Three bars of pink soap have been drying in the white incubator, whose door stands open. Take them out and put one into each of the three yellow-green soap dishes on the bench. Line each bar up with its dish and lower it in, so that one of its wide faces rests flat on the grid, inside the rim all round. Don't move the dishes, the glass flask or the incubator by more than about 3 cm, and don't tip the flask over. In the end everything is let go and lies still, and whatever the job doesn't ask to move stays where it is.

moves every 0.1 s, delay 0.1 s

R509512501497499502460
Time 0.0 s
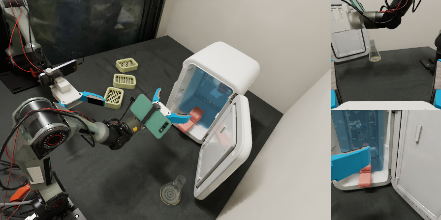C543 R550635404570507571571503429157 L470656383577503436436513424158

R517525503495499505460
R520527503494499506460
R522529504494499506463
R522526504494498505476
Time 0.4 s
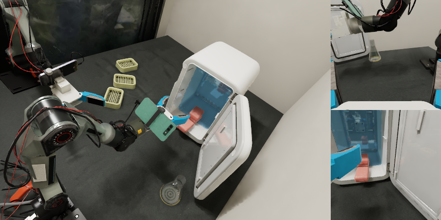C543 R554643405569515570571503429101 L470656383577503436436513424158

R521524503494498505492
R514515502496499503500
R512512502497499502500
R512510502498499502500
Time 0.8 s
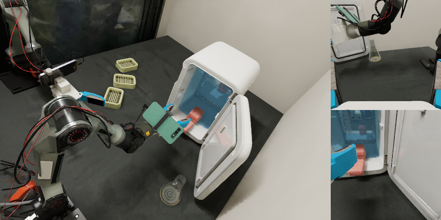C543 R559652405567524570572502431086 L470656383577503436436513424158

R513509501498500502500
R510508501498500502500
R509507500498500502500
R509505499
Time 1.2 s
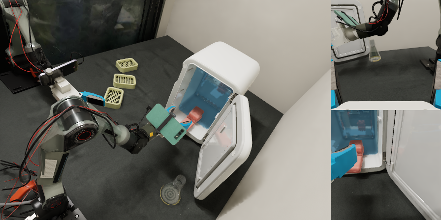C543 R562656406566527570572502431086 L470656383577503436436513424158

R508504500498500501500
R508504500
R508504500498499501500
R507502500
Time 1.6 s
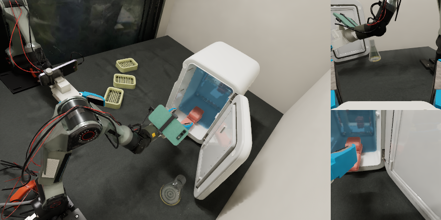C543 R564658406565530569572502431086 L470656383577503436436513424158

R505500499
R503498499
R504497499
R504497499
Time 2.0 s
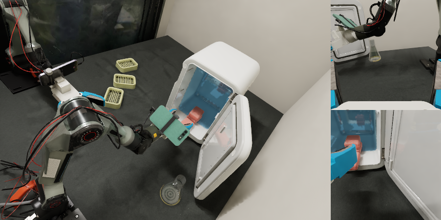C543 R565660406565531570573502432086 L470656383577503436436513424158

R504497499
R503497499
R503496499
R503497499
R502497499
R502497499
R502497499
R502497499
R502497499
R502497499
R502497499
R502497500
R501498500
hold
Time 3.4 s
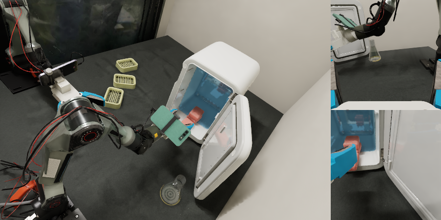C543 R565659406565531570573502432086 L470656383577503436436513424158

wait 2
R510499511
R520499522
R526500530
R527502533
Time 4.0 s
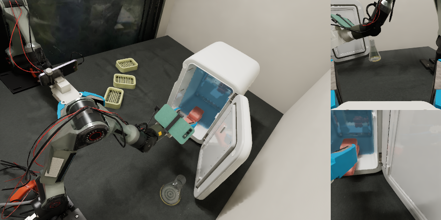C543 R570658409565531569573501431086 L470656383577503436436513424158

R526503534501500501500
R526503533
R524506531
R520509527
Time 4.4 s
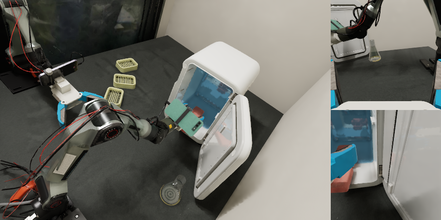C543 R580659420565530570573500432086 L470656383577503436436513424158

R516510522
R513509518
R510509514
R506509511
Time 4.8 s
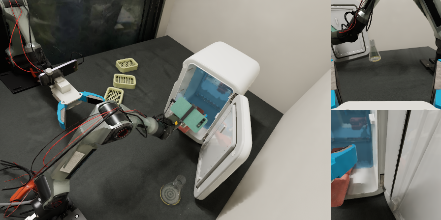C543 R586662427565531570573501432086 L470656383577503436436513424158

R503509509
R502508508
R502506508
R502505508
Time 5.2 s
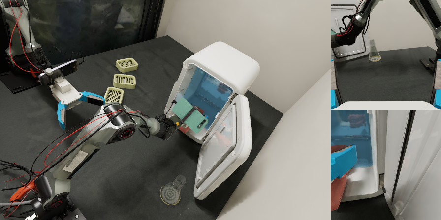C543 R588666429565532569573502431086 L470656383577503436436513424158

R502504508
R501503507
R499501506
R498499505
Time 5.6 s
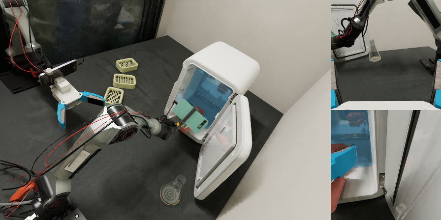C543 R589668431565532569573502431086 L470656383577503436436513424158

R498498504
R498497504
R498497504
R498497504
R498497503
R498497504
R498498503
R498498503
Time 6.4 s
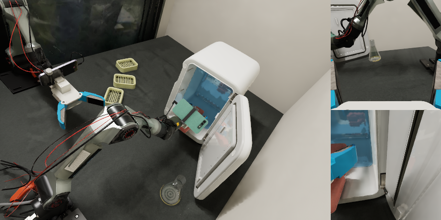C543 R589668431565532569573502431086 L470656383577503436436513424158

R499498502
R499498502
R499498502
R499498502
R499498502
R499498502
R499498502
R499498502
R499498501
